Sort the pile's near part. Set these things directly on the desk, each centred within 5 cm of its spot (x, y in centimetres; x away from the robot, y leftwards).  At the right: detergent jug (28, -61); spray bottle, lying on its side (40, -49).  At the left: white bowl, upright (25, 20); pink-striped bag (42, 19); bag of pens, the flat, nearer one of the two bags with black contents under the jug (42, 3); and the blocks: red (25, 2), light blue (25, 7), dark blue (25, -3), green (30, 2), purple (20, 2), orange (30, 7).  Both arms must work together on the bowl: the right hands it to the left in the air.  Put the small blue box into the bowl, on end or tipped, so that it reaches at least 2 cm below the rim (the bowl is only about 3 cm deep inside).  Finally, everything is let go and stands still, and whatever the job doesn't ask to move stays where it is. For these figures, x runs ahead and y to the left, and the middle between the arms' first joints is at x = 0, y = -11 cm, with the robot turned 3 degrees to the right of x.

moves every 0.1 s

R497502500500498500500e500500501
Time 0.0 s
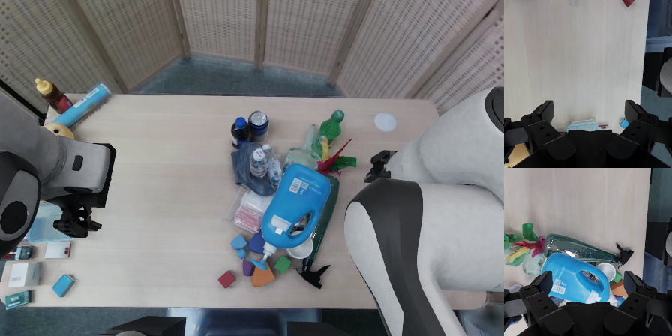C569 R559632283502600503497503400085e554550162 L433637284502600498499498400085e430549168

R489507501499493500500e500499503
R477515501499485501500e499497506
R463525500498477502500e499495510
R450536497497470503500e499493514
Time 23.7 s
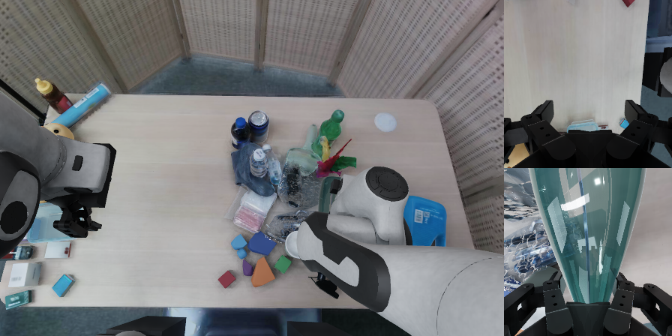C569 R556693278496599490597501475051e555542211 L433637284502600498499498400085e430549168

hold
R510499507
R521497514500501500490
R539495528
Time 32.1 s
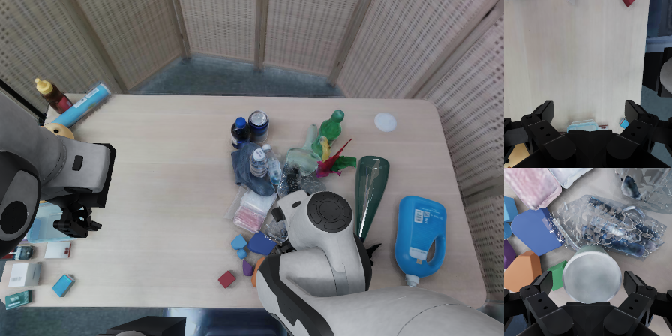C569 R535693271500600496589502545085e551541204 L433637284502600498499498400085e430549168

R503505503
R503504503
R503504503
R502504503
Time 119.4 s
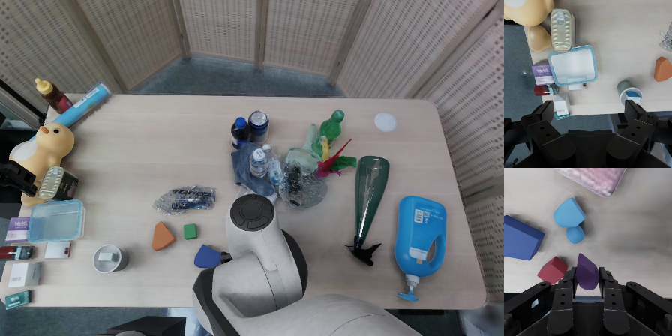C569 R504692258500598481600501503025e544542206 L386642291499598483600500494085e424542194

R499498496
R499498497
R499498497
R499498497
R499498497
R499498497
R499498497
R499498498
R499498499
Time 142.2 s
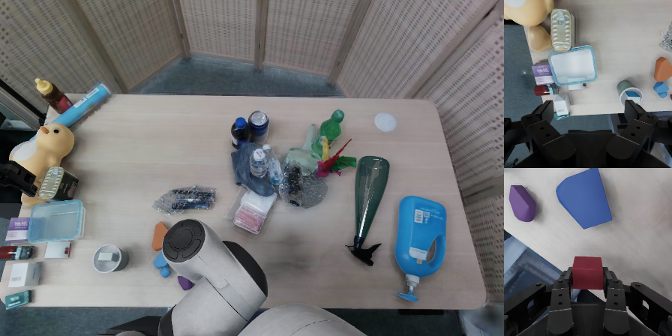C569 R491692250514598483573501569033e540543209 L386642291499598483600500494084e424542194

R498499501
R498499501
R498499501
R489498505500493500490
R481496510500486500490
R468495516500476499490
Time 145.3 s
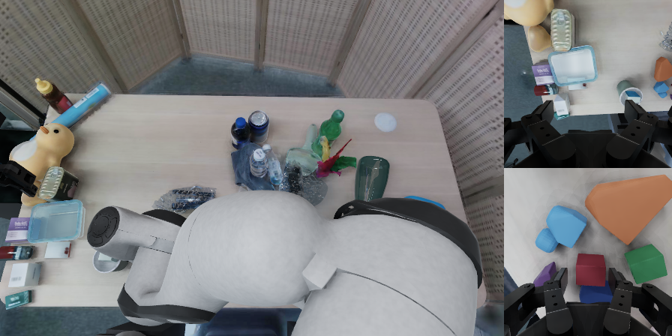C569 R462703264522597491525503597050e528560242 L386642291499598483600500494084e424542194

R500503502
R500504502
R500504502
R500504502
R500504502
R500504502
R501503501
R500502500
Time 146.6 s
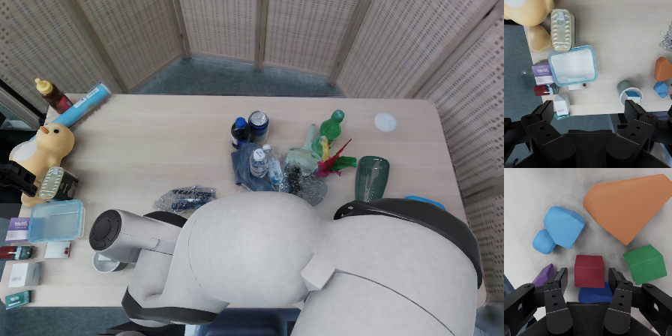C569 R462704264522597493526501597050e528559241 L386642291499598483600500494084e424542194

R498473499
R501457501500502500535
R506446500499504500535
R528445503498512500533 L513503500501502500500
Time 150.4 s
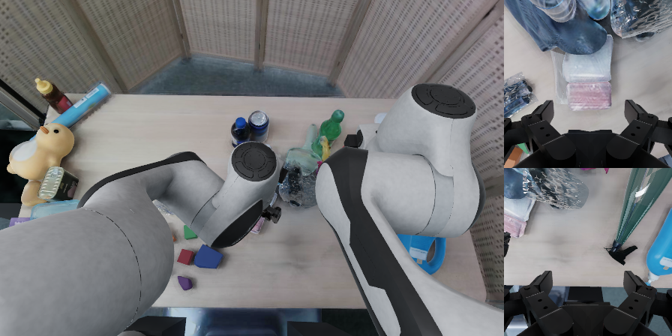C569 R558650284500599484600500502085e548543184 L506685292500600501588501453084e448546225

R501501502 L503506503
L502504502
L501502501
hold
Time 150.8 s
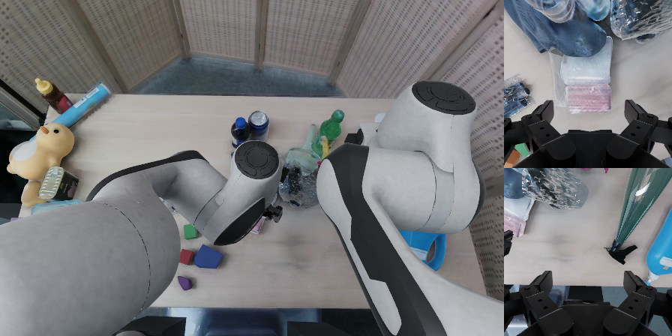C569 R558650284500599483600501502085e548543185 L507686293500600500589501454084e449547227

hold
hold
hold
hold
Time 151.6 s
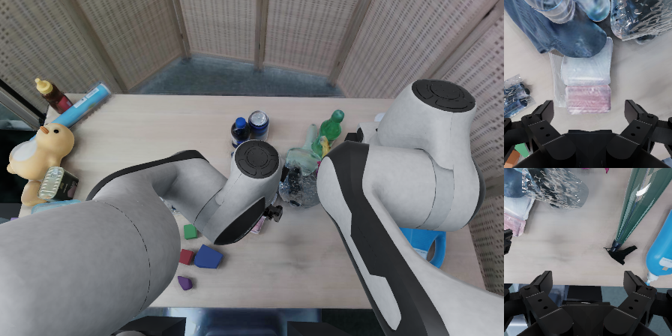C569 R558651285500598483600501503085e548543186 L507686293500600501589501454084e449547227

hold
L499512501500498500500
L498525502500495500500
L499534503500495500500
L500538505500496499500
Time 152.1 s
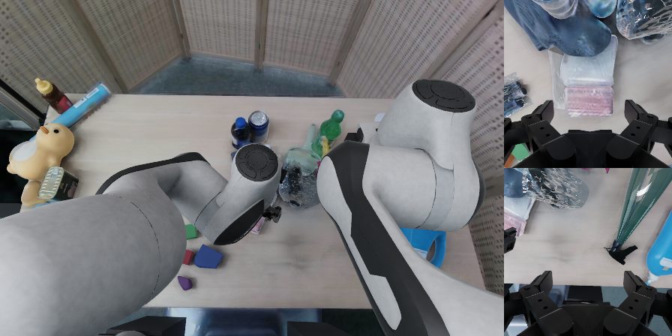C569 R558651285499599483600501503085e548543186 L506691293499600500590501457084e451548230

L501536506
L502531507
L503527509
L503525509
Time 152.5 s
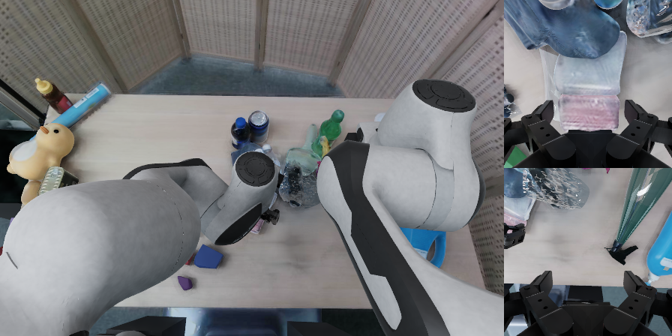C569 R558651285499599483600501503085e548543186 L506700293499600499591500458084e454552237

L503524509
L503523508
L503517507
L503510506
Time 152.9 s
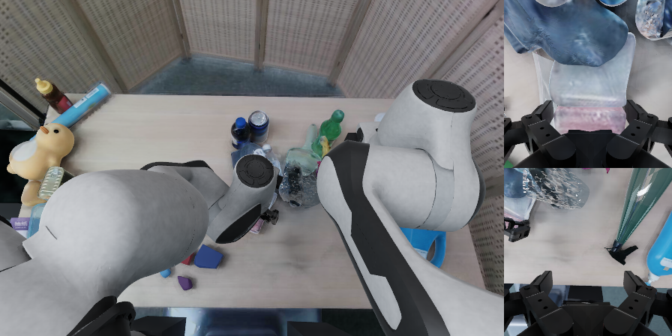C569 R558651285499599483600501503085e548543186 L506706294499600499591500458084e457556242

L502505505
L502501504
L501500504502500500460
L501500504502500500460
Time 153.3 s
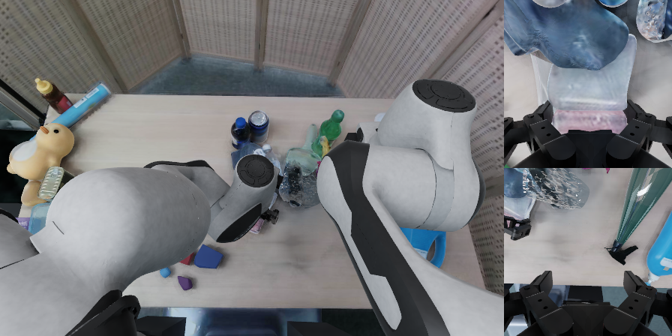C569 R558651285499599483600501503085e548543186 L507707294500600499591500458077e457556243

L501500503502500500460
L500501502502500500460
L499502501501500500460
L499502501501500500460
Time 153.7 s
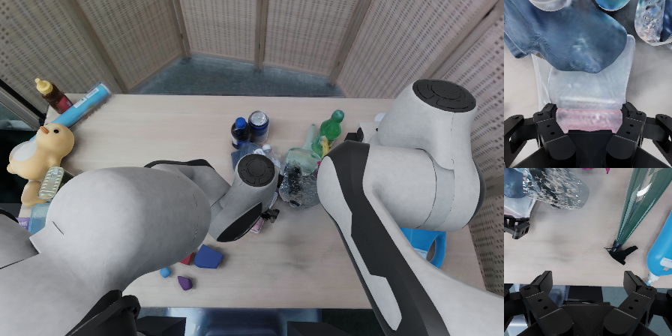C569 R558650285499599483600501503085e548543185 L507707295500600499591500458067e457556243

L499502501501500500460
L499502501
L494500490
L488498478
L482492467
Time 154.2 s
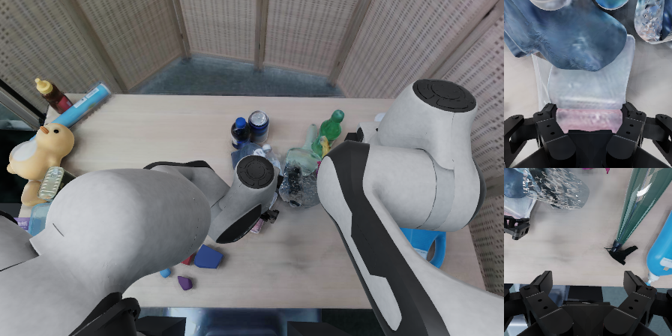C569 R558650285499599483600501503085e548543185 L507707294500600500591500458067e457556241

L477487456
L479472460
L484456469
L490449480
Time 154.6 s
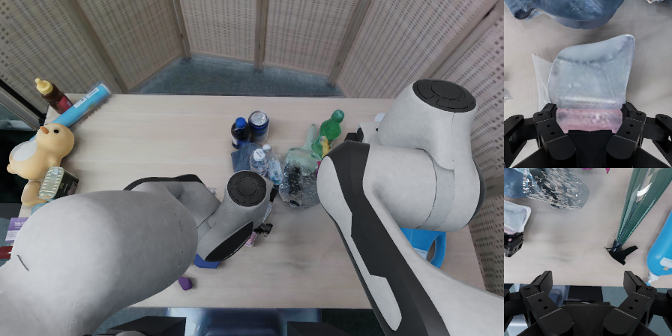C569 R558650285499599483600501503085e548543185 L502703285499600499591501458067e454551235

L492449485
L492462489
L492475490
L492487490
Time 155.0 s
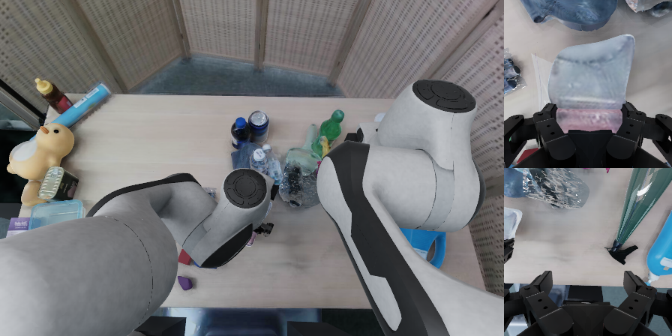C569 R558651285499599483600501503085e548543185 L502693284499600501591501459067e449547226

L493493491
L494494492
L496494493
L496493494
L496493494
L496493494
L496493494
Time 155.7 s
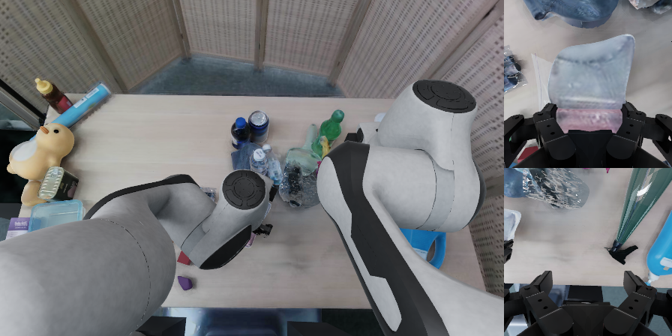C569 R558651285499599483600501503085e548543185 L501693283499600501591501459067e449546225

L496493494
L496493495
L497494496
L498496498
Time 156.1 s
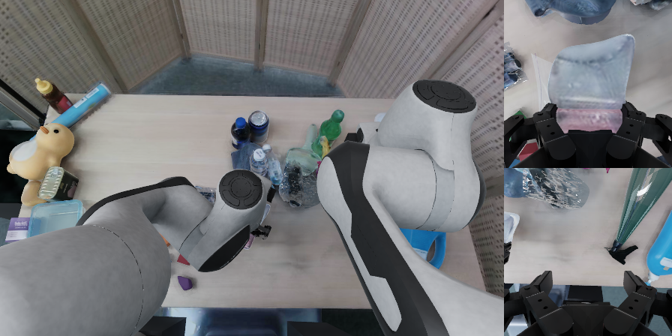C569 R558651285499599483600501503085e548543185 L500692282500600500591500458067e448546224

L499498499
hold
hold
hold
L488499501500498500490
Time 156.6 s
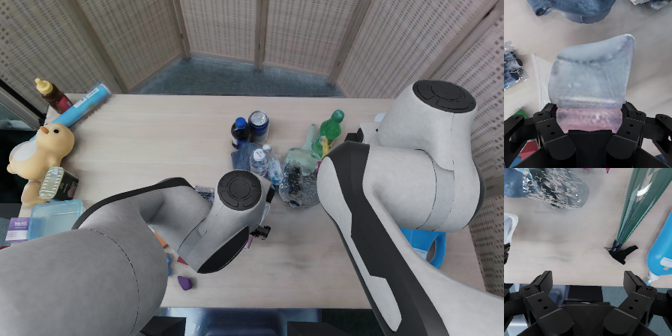C569 R558651285499599483600501503085e548543185 L500691282500600500591500458067e447545223

L476497502500496500490
L455493504500494500490
L439490506501492500490
L425488508501491500490
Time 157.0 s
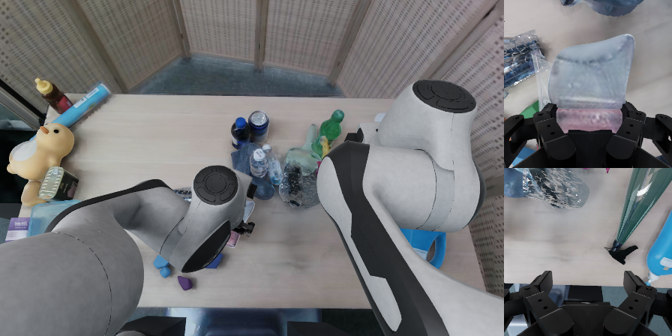C569 R558651285499599483600501503085e548543185 L488690283499600499593500464067e443544220

L419487509501490500490
L417488511501490500490
L418489513501489499490
L420492516501490499490
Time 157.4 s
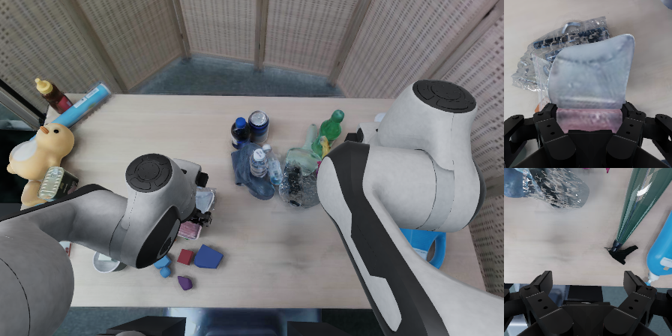C569 R558651285499599483600501503085e548543185 L463688287500600499597500475067e435542214

L421494519501490500490
L422498522501491501490
L422501525501492501490
L425504529501492502490
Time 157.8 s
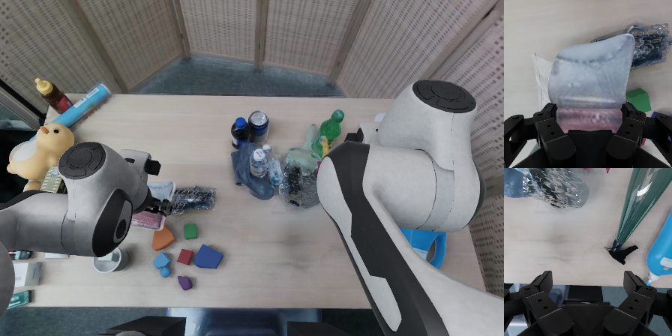C569 R558651285499599483600501503085e548543185 L439686293502600500599498486067e430542213

L426506534500492502490
L438515533500494503490
L449524531499495503490
L466538525498497503490
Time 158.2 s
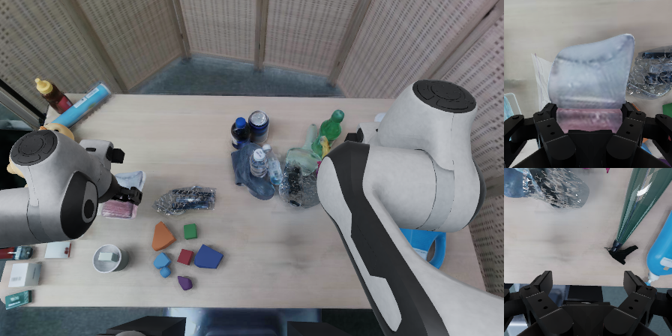C569 R558651285499599483600501503085e548543185 L421688299502600501600498493067e428543219

L478549522
L487552518
L491550515
L493543514
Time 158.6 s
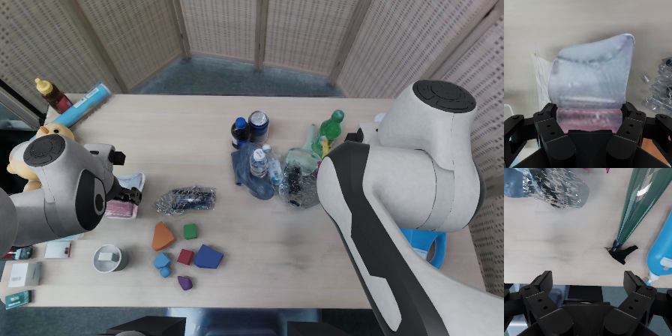C569 R558651285499599483600501503085e548543185 L418699301501600499600499495067e430547232

L494536513
L494526513
L494517512
L494511512502501501518
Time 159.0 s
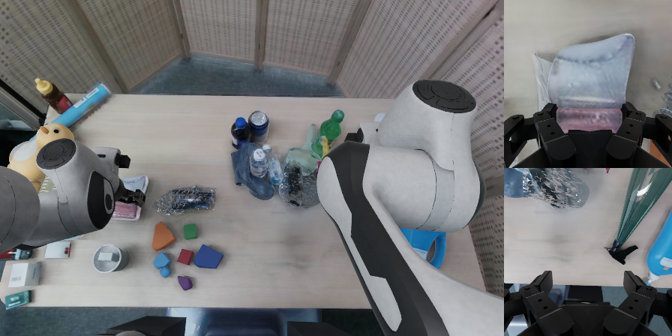C569 R558651285499599483600501503085e548543185 L418705301501600498600499494067e430550239

L494508511502501501518
L495507510502500501518
L495507509501500502512
L497505504
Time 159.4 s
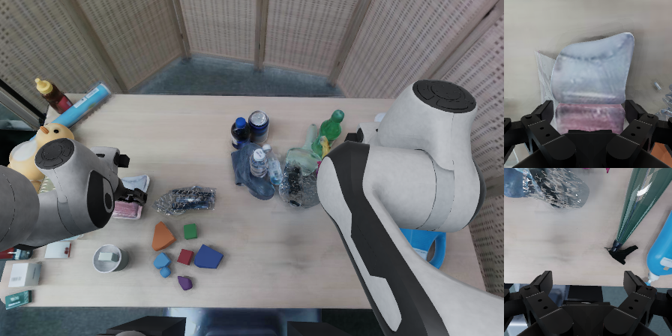C569 R558651285499599483600501503085e548543185 L418705302501600499600499494085e430550240

L497503499
L497503499
L497503499
L497502501
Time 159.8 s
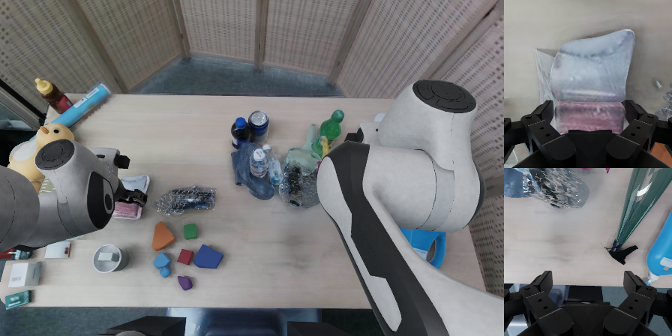C569 R558651285499599483600501503085e548543185 L418705301501600499600499494085e430550240

L497501502
L497501502
L498501502
L498501502
L498501502
L498501502
L498501502
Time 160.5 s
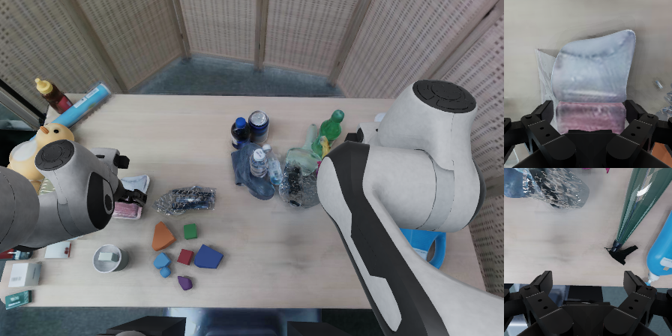C569 R558651285499599483600501503085e548543185 L418705301501600499600499494085e430550240

L498502501
L499502501
hold
hold
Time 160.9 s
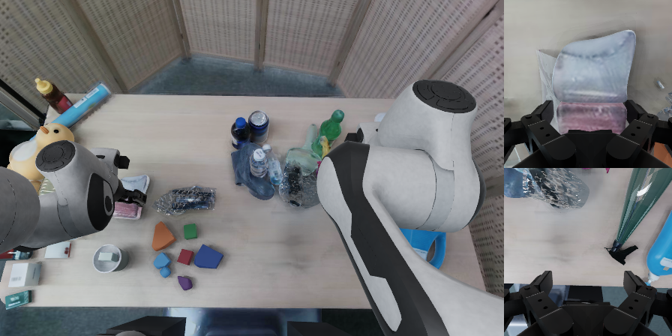C569 R558651285499599483600501503085e548543185 L417705301500600500600500493085e430550240

hold
hold
hold
hold
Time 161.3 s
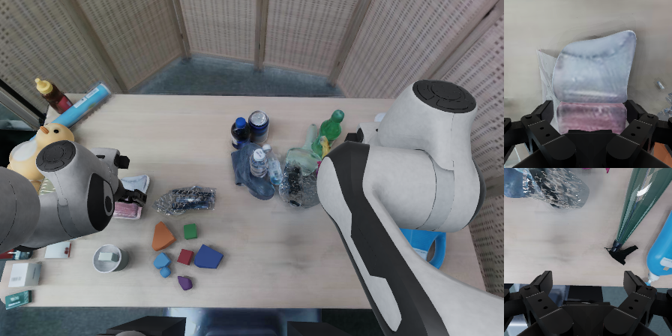C569 R558651285499599483600501503085e548543185 L417705301500600500600500494085e430550239

L500489498
L500476495
L501453494
L503432493
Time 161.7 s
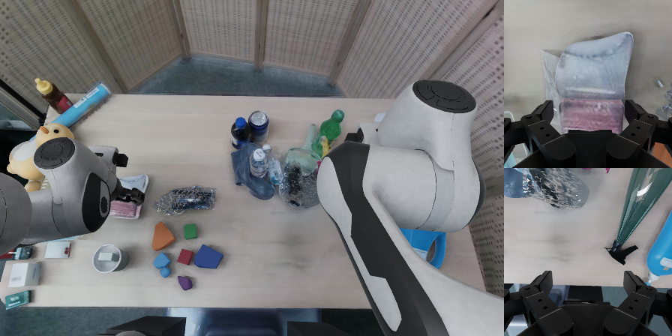C569 R558651285499599483600501503085e548543185 L416700302498600500600502493085e430548234

L504414490
L504404486
L504408483
L504415480
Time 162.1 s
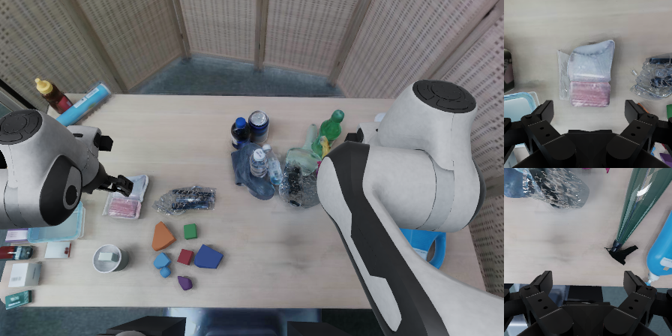C569 R558651285499599483600501503085e548543185 L417676301498600500600502494085e426542211

L502434481
L500450483
L499470486
L498484489
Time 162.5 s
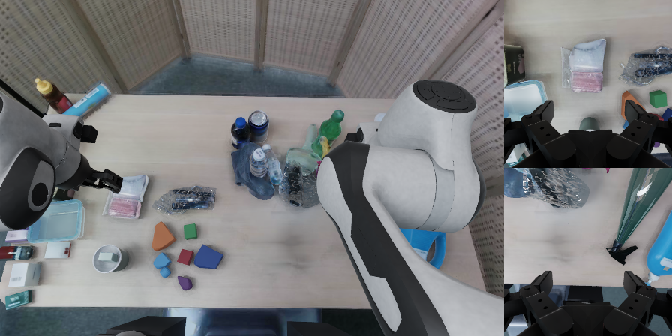C569 R558651285499599483600501503085e548543185 L418662299500600501600500494085e424542195

L498493491
L498497492
L497497493
L498496495
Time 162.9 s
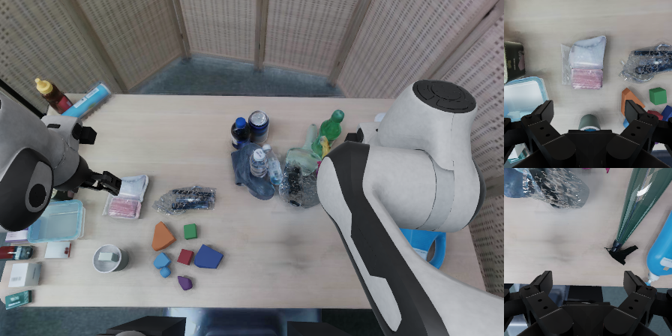C569 R558651285499599483600501503085e548543185 L418662297500600500600500494085e424542194

L498496497
L499496497
L499496498
L500496498
L500496498
L500496498
L499496498
L499496498
L499497498
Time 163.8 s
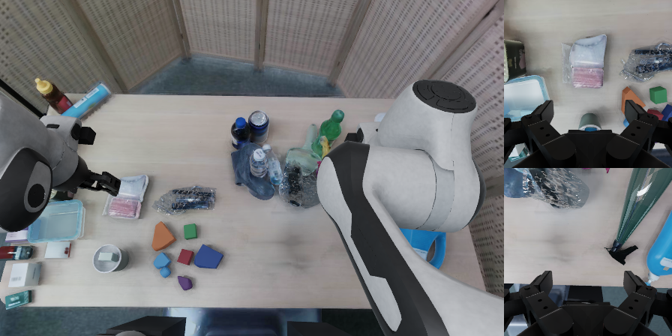C569 R558651285499599483600501503085e548543185 L418661297499600500600500494085e425542193

L500497499
L500498499
L500498499
L500498499
L499498499
L499498499
L499498499
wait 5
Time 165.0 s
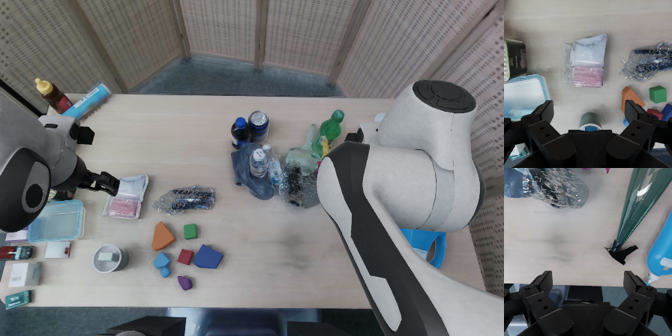C569 R558651285499599483600501503085e548543185 L417660297499600500600501495085e425542192

hold
hold
hold
hold
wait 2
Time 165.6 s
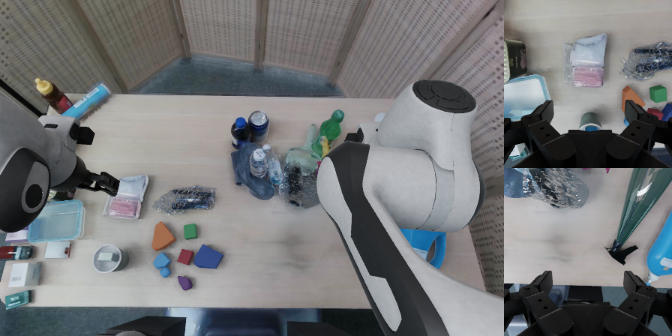C569 R558651285499599483600501503085e548543185 L417660297499600500600501494085e425542192

hold
hold
hold
hold
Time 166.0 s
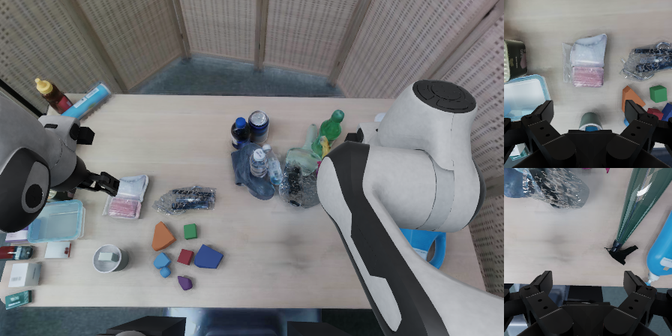C569 R558651285499599483600501503085e548543185 L417660297499600500600501494085e425542192

done
